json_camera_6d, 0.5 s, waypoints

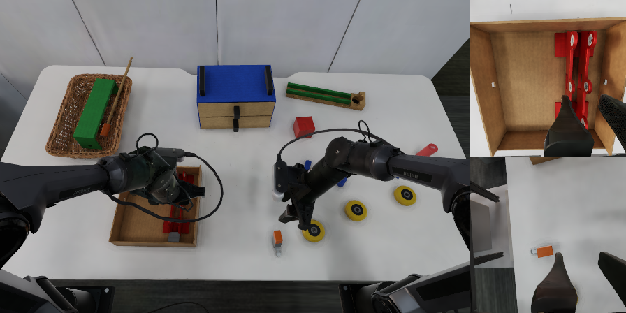R 119 125 673, -41 58 71, 8 -75 66, 51. L -151 104 689, -2 37 93, 100 3 1, 42. Camera 733, 3 -47 -88
{"right": {"position": [0.119, 0.125, 0.673], "rotation": [-0.910, -0.323, -0.260, 0.079, -0.751, 0.656], "gripper": 0.051}, "left": {"position": [-0.151, 0.104, 0.689], "rotation": [0.025, -0.930, 0.367, 0.999, 0.031, 0.010], "gripper": 0.042}}

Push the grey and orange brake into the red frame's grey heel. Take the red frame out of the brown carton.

{"right": {"position": [0.122, 0.175, 0.665], "rotation": [-0.936, -0.167, -0.310, -0.115, -0.687, 0.717], "gripper": 0.051}, "left": {"position": [-0.151, 0.104, 0.689], "rotation": [0.019, -0.928, 0.372, 1.000, 0.026, 0.012], "gripper": 0.042}}
